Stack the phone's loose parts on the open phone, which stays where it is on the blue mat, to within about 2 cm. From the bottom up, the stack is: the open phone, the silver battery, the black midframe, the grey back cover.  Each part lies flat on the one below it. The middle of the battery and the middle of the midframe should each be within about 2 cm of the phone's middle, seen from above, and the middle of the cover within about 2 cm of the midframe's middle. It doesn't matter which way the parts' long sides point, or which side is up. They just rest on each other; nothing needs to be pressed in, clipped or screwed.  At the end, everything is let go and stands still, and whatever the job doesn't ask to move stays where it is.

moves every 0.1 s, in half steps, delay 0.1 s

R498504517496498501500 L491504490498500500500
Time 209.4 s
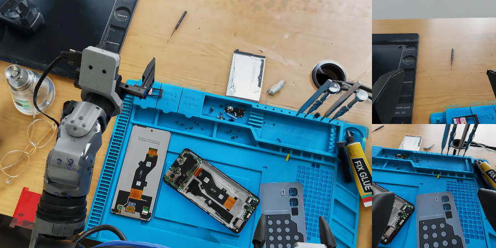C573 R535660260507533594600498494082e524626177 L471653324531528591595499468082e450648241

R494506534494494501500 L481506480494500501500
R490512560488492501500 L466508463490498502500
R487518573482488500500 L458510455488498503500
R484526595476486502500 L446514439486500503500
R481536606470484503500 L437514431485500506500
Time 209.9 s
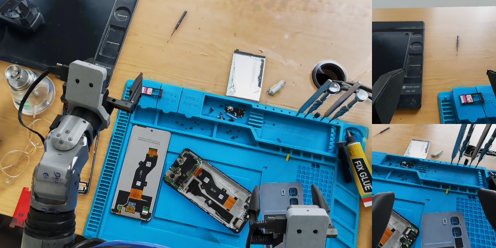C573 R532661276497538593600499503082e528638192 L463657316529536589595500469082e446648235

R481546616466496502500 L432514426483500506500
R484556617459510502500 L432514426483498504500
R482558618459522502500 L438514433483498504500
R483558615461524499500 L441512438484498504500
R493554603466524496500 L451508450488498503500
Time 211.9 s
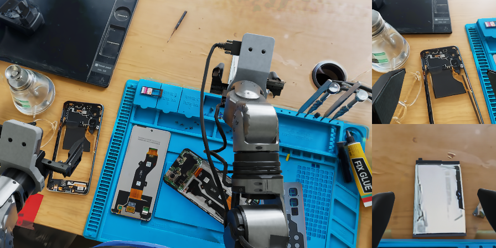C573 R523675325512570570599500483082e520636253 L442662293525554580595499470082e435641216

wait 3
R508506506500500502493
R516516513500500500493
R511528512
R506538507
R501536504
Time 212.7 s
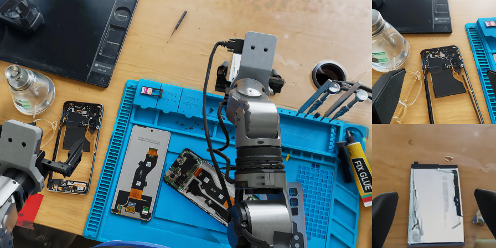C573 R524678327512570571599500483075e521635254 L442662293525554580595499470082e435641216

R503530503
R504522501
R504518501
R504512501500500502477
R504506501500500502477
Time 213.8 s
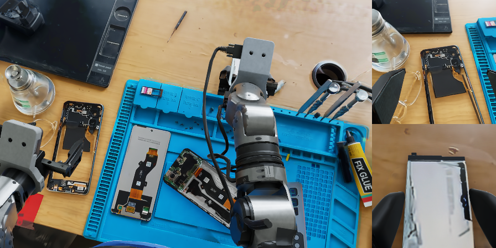C573 R525683327512570571599500483063e521634256 L442662293525554580596499470082e436641215

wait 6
R500494502 L501504498499498502500
R501486504 L503506495497496503500
R503466512 L504508493497494505500
R502448518 L504510493497494505500
R500430518 L502512493498494507500
R497424513 L504512493496494507500
R488434486503494503490 L506512490496492507500
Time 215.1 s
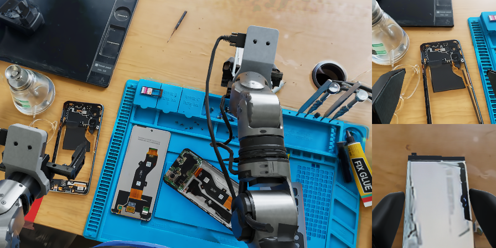C573 R526676329513570570599499483063e522633256 L443664291521557579597501474082e437642214

R478446460503486503490 L505514488496490507500
R464464431503472503490 L505516488496490507500
R454474415505462503490 L506514490496492507500
R443482395505450503490 L506514490496492507500
R440484383507446502490 L506514490496492507500
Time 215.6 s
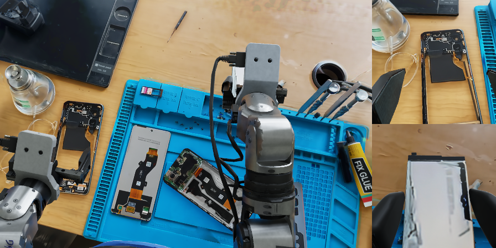C573 R523670315502572570600500497063e524641247 L443668289512561578598504481082e440642213

R433486381507444502490 L506512490495492505500
R432488383507444504490 L506510490497494505500
R438490392505448505490 L506510492497494505500
R443494397503454505490 L505508495497496505500
R449498410504460507490 L505506497499496504500
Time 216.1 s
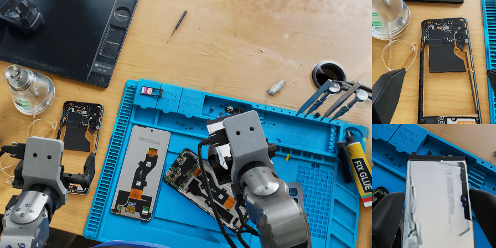C573 R512671287474571566593499538063e534648226 L444671286505565576599508487082e442642212

R455502418504464507490 L505506495499496504500
R464510439504476507490 L507504496
R469518450504486507490 L506502499499498504500
R479526472503494505490 L504500501
R489528490e518490475 L504500499
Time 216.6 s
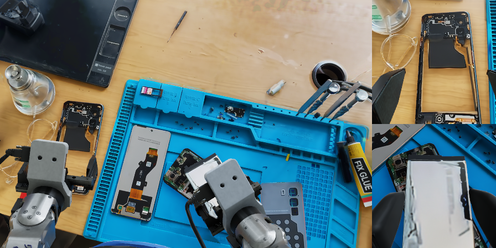C573 R506674273461570560585501553063e541647214 L444672286502566575599510489082e443642211

R496524501e514492490 L506498500
R497520497 L507498502
R495510497 L504498501e492498500
R499506496 Le490496500
L504498501
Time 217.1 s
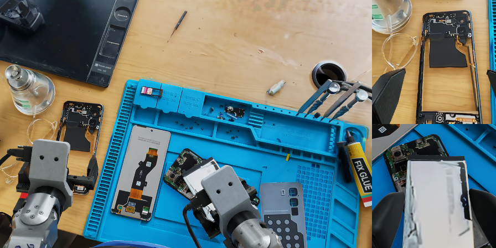C573 R505678273461569561584500554063e543645211 L444672286500566575599512490082e443642211

R501500496
R501500496
hold
hold
hold
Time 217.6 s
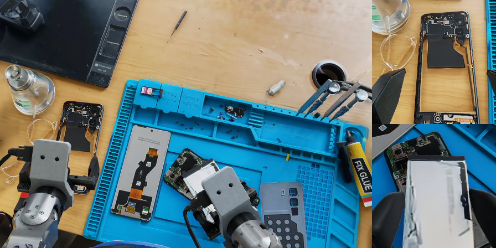C573 R505679272461569561585501553063e543645211 L445672286501566575599511489082e443642211

hold
hold
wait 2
R500500500500500500519 L504514499
R500502500500500500519 L506526499
R500502500500500500513 L504536501
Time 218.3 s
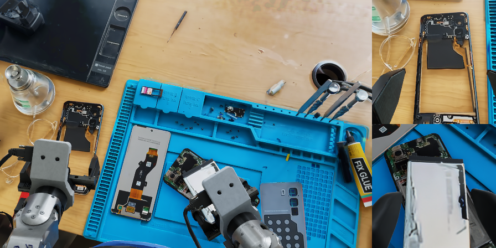C573 R505678272461569561585501553073e543645211 L445672286502565576599510489082e443642211

L501536504
R500486498 L499530504
R500472498 L499524504
R513454493 L492516502500498498500
R524446488500502500500 L484510502
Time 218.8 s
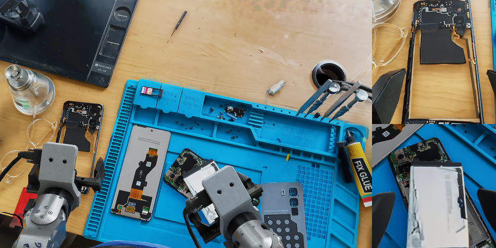C573 R506675272461569561585501553081e544645210 L446679286502566575599510489082e443642211

R547458472502516500500 L486508501500498490500
R566474461502530500500 L490510502499500486500
R576486450505540505500 L496510501498500484500
R575484454514546513500 L498512500499500486500
R574488465519546512500 L498508499498498492483
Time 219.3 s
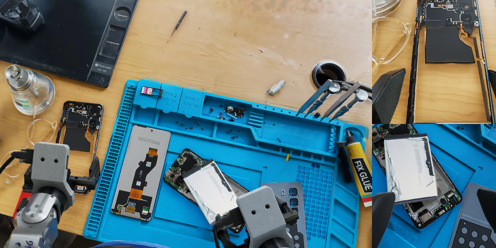C573 R520672262475572565593500536081e553635201 L444680287506565575599503489082e443642212

R577490479521542503500 L498506499497498497483
R570498485516534498500 L497506497498498499490
R564506482511528495500 L497506497498498499490
R549506488509520496500 L497506497498498499490
R540506488505516497500 L497506497
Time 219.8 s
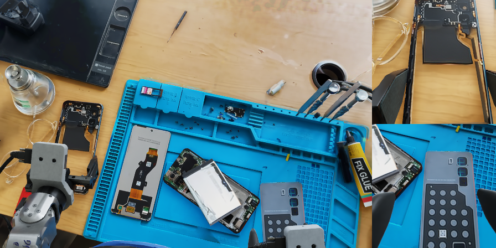C573 R534673255493565575600502507081e551622184 L444681287508565576599500489075e443643212

R523502492503508497500 L497506497
R513502495e506490500 L497506497
R506502499e509494504 L497504497
R503504495 L499504496
R501504496 L499504496
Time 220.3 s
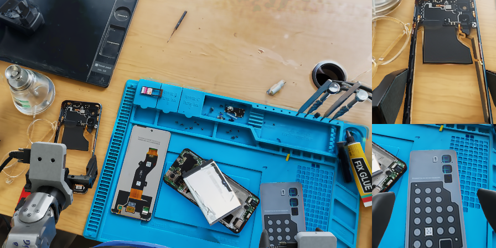C573 R537673254498563578600501502081e550620183 L444681287508565576599500490075e443643212

R501504496 L500504498
R501502496 L500504498
L500504498
hold
L500502498
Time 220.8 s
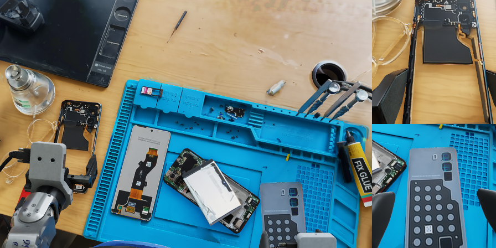C573 R537674254498564577600501502081e550619183 L444681287508565576600500490075e443643212

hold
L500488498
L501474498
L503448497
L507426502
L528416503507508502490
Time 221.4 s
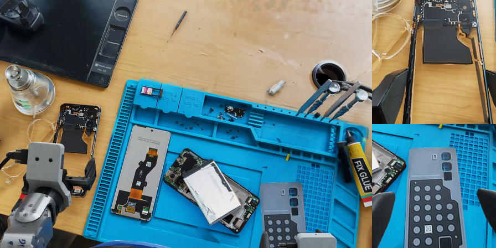C573 R538674254498564577600501502081e551619183 L444676285508568573600499491075e442642212

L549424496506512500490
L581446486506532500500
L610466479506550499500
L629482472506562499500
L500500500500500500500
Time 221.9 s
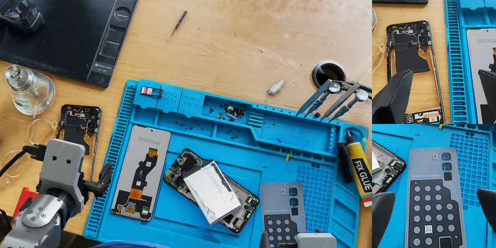C573 R537673254498564577600501502081e551619183 L460667282525568569594499466065e440642213

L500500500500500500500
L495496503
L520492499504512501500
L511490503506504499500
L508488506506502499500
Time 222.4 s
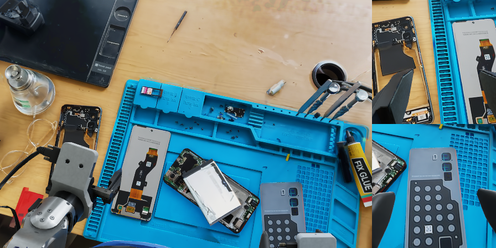C573 R537673254498564577600501502081e551619183 L459668281524570567595499467065e439642213

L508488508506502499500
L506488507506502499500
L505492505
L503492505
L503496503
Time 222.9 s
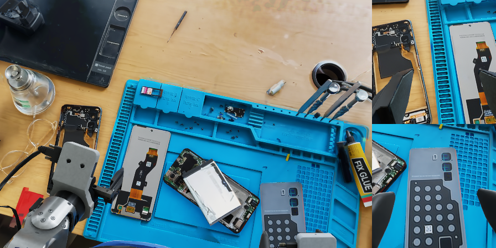C573 R537673254498564577600501502081e551619183 L460667281525569568594499467065e439642213

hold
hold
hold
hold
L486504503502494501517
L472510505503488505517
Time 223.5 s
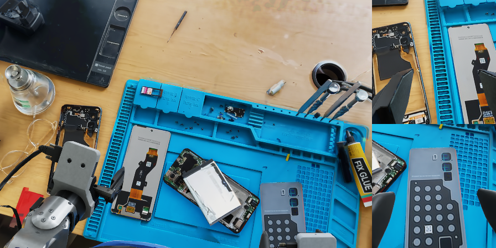C573 R537673254498564577600501502081e551619183 L461667282525568569594499466068e439642213

L451516510504478509510
L436520516505470513500
L436520516505470513500
L437520514505472511500
L449516509504478509500
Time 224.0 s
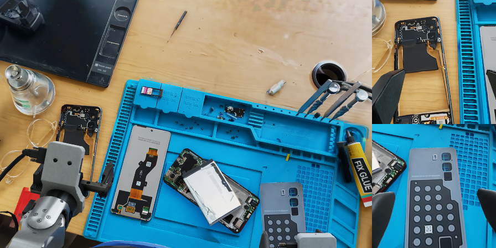C573 R537673254498564577600501502081e551619183 L450670284508566574598506484081e441642211

L458512506504482507500
L474506502501488506500
L484504500501494504500
L490502500
L492502500
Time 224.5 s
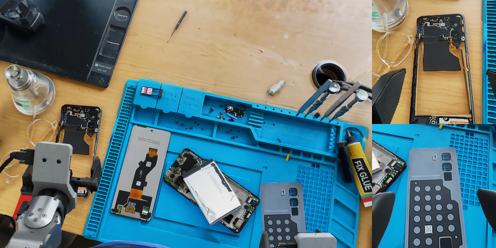C573 R537673254498564577600501502081e551619183 L446672285501565576599509491081e443642210

L494502500
L494500500
L496500499
hold
hold
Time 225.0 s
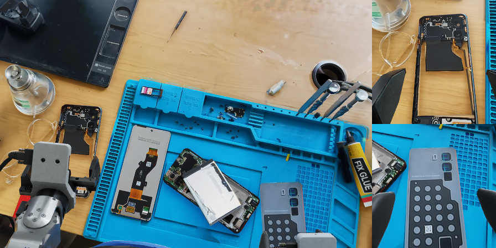C573 R537673254498564577600501502081e551619183 L445672285500565576599509492081e443642210

hold
L502512508
L502524516
L504532516
L505532511
L506528507
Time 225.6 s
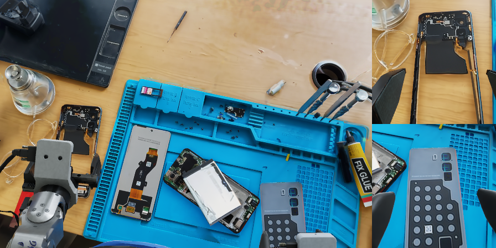C573 R537673254498564577600501502081e551619183 L445676287499566575599510492081e443643212

L506522507
L499514504501500498500
L493508504501500496500
L493506504500500490500
L495508503499498486500
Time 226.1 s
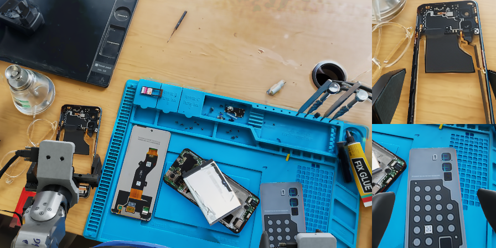C573 R537673254498564577600501502081e551619183 L444680287500565576599509492081e443643213

L500510502498498484500
L502512500498500484500
L508510498499500488500
L512508497499500494500
L510506498497498497483
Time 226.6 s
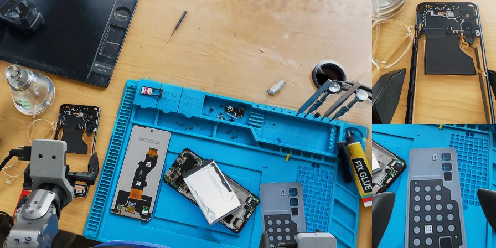C573 R537673254498564577600501502081e551619183 L443681288505565576600501493081e442643213

L509506496497500497483
L505506497498500499490
L503506497498500499490
L503506497498500499490
L505506497
L503506497
L501504496
L501504496
L501504496
L501504498
L501504498
L501504498
L505502497
L507498496498502499490
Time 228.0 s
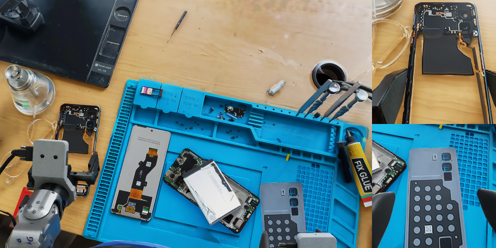C573 R537673254498564577600501502081e551619183 L444681288505564576600501493075e443643213

L514494497498506499490
L516490496498508499490
L518480498500508500490
L518470500502508500490
L519454501504508499490
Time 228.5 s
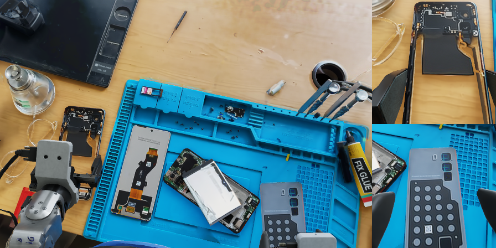C573 R537673254498564577600501502081e551619183 L447680287508567574599500489075e443643213

L520440505504506499490
L535434500504508499490
L549432496504508499490
L579444486506526499490
L604460478506544499490
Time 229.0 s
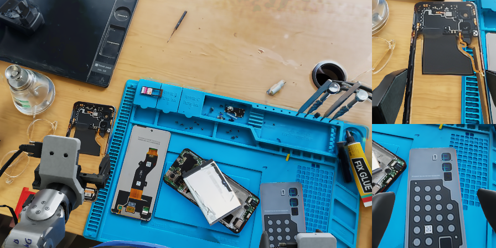C573 R537673254498564577600501502081e551619183 L453669286512567573599500484075e443644214

L621478472506558499490
L632488469506562499490
L631492470506562499490
L626496467503560497490
L612500468501554498490
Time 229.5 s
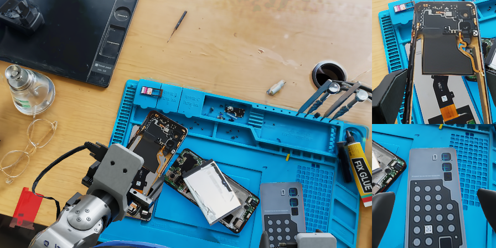C573 R537673254498564577600501502081e551619183 L482666279544566561581500441075e440645221

L603502468501550498490
L590506471502544500490
L582510473502540500490
L565518480502526500490
L552524487503514497490
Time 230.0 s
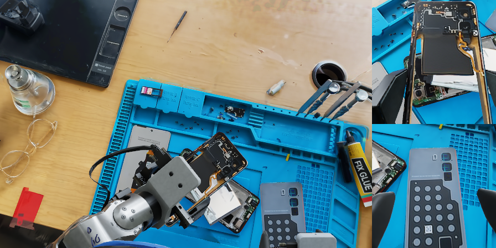C573 R537673254498564577600501502081e551619183 L500669274560567544559500419075e442647231

L533524494503504497490
L519522503505502497490
L512514505505502495490e491498506
L508508506505502495490
L509498504505502495490
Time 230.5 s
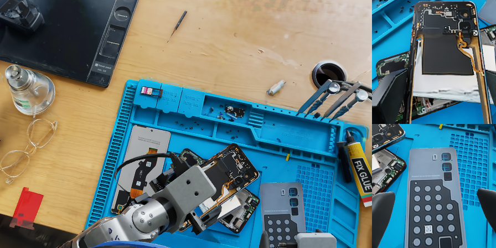C573 R537673254498564577600501502081e551619183 L503676273561567543557501418075e443648231

L511492503503500495490
L507492502
L507492502
L507492502
L507492502
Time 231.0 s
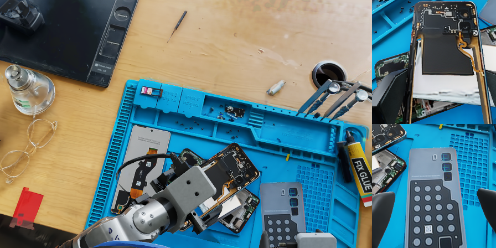C573 R537673254498564577600501502081e551619183 L504676273561566544557501418075e443647232

L507492502
L505494503
L502494501
L502496501
L502496501
hold
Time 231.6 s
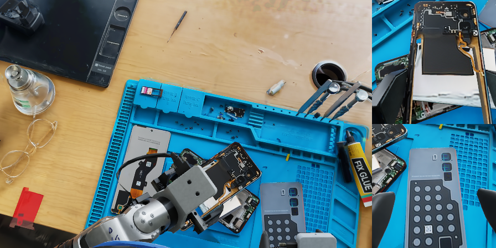C573 R537673254498564577600501502081e550620183 L504675273562565544557501418075e443647232

hold
hold
R497512505 L500500500500500500514
R496524509 L500500500500500500508
R496534509 L500500500500500500506
R497538505
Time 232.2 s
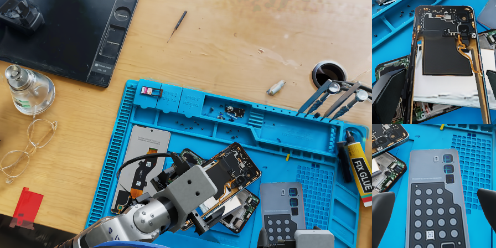C573 R537675255498563578600501501081e550622184 L504675273562565544557501418081e443647232

R497534503 L500482500
R499530502 L498464500
R498522500 L482450509
R498518500 L464446519500496500500
R498510500500498500480 L435460537503488497500
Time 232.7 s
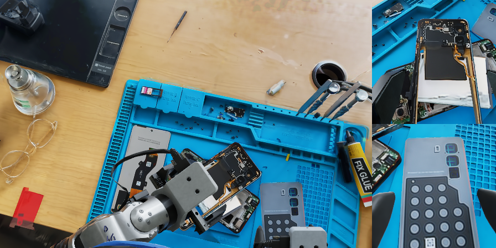C573 R537682256498564577600501501081e549626185 L503667274563564544557501418081e442647232

R499506502500498500480 L411478549505482495500
R499502502500498500489 L396490563506476492500
R498502500500498500490 L396486571509476487500
R498502500500498500490 L401490568510476489500
R498502500500498500490 L408494562510478491500
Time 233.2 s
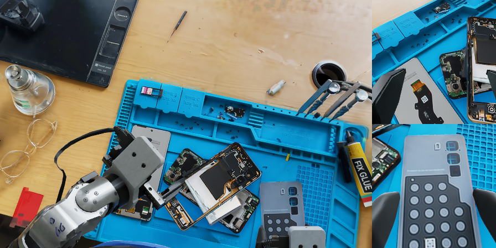C573 R537682256498564577600501502072e549626186 L485665284559560554567500426081e433643230

L426494551508482492500
L436496543507486494500
L459498527504490499500
L474500513500494502500
L487500505
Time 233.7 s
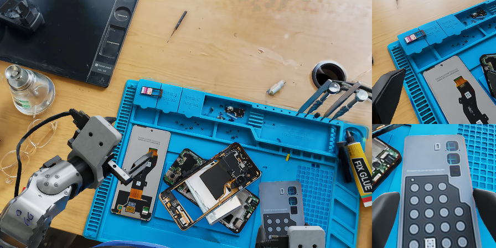C573 R537682257498563577600501502072e549626186 L473664292557554562574500433081e429640227

L488502503
L490502502
L491500504
L492502502
L494502501
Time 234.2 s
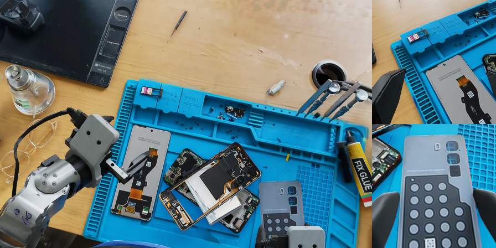C573 R537682257497563577600501502072e549626186 L472664293556555562574500433081e428640227

hold
hold
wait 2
R503496497
R506492499
R510482498
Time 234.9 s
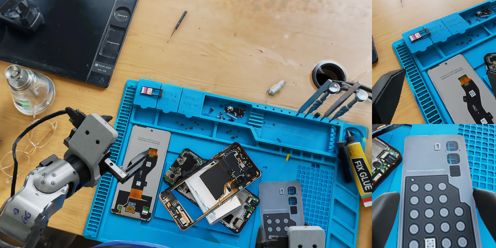C573 R537682256497564577600501503072e549626186 L471664293555555563575500434081e428640227

R512472499
R509456502
R506444507
R497434511
R490428517
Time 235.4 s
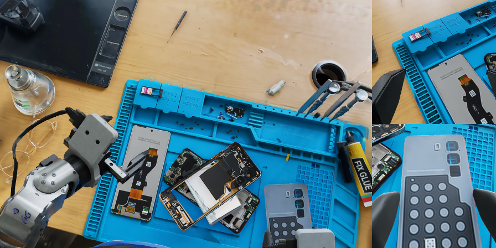C573 R538675255497565576600500504072e553622186 L471664293555555562575500434081e428640227

R464440528504492501490
R443454537502482501490
R420478543500472502490e554536592
R402496539497466505490
R393504535496466507490
